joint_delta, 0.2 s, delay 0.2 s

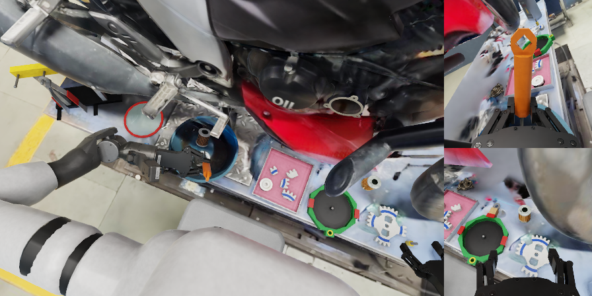R joints -42 20 58 -118 12 27 71, 262 -417 205, 73 36 -58, 43 -90 -2, 72. L joints 22 67 23 -99 -11 -52 -26, 261 152 161, 24 -96 -17, -84 -12 -53, 20. Camera 106 39 904, 28 12 -95, 38 -92 0

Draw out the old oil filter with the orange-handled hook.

L522559496455458514521480
